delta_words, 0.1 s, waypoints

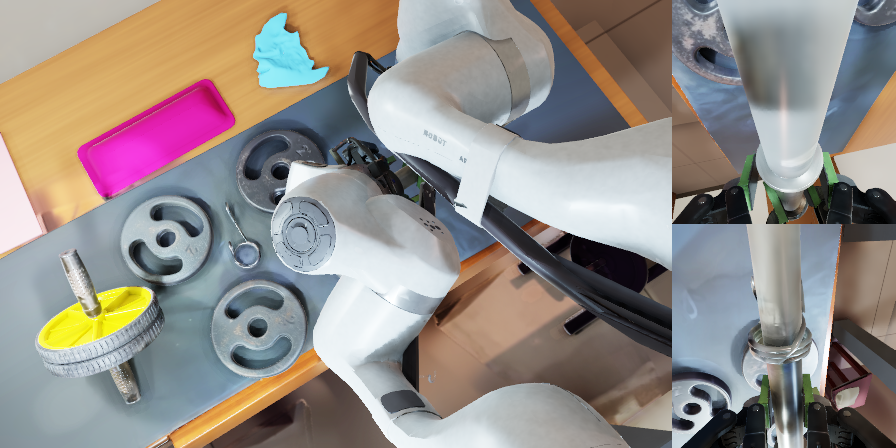R 115 843 301, 3 96 -27, 51 -24 -83, 28. L 87 849 285, 34 84 42, -54 -19 82, 57. Camera 1005, 0 97 26, 100 0 0

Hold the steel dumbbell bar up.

R right 0 tipaway 0 close 28 L up 1 tipaway 0 close 40
